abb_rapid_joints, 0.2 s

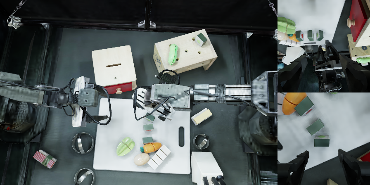R joints -6 20 3 -1 65 114, 35 -30 73, 1 0 -100, 46 89 0, 61. L joints 1 -27 53 13 15 -9, 25 128 165, 6 -75 -66, 100 2 7, 61. Camera -150 17 903, 29 0 -96, 5 -100 1
T_ROB_R: MoveAbsJ [-5.6,20.0,2.8,-0.8,65.4,113.9], vmax, fine, tool0;
T_ROB_R: g_MoveTo 60.8;
T_ROB_L: MoveAbsJ [1.5,-27.3,53.2,12.8,14.5,-9.0], vmax, fine, tool0;
T_ROB_L: g_MoveTo 61.4;

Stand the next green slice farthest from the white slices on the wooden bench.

T_ROB_R: MoveAbsJ [-4.6,21.2,4.2,-0.9,62.8,116.9], vmax, fine, tool0;
T_ROB_R: g_MoveTo 61.4;
